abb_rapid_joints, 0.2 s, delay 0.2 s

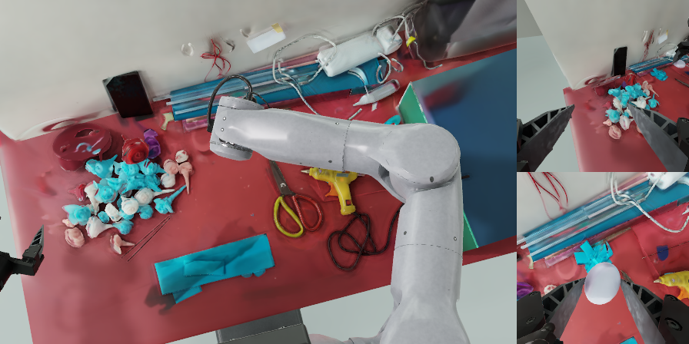R joints -11 -66 -10 -85 157 -4 -75, 466 -62 110, 21 -11 -97, -46 -89 0, 50. L joints 139 -42 -135 -113 -39 28 -38, 359 397 203, 75 -31 -58, -40 -92 -2, 83. Camera 111 -6 1274, 23 -5 -97, -23 -97 0
T_ROB_R: MoveAbsJ [-11.3,-65.7,-9.7,-85.4,157.4,-3.8,-75.4], vmax, fine, tool0;
T_ROB_R: g_MoveTo 50.0;
T_ROB_L: MoveAbsJ [138.9,-42.4,-134.8,-112.6,-39.3,28.4,-37.7], vmax, fine, tool0;
T_ROB_L: g_MoveTo 82.6;

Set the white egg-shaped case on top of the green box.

T_ROB_R: MoveAbsJ [-3.4,-40.7,-10.1,-102.7,155.8,17.5,-72.2], vmax, fine, tool0;
T_ROB_R: g_MoveTo 38.8;
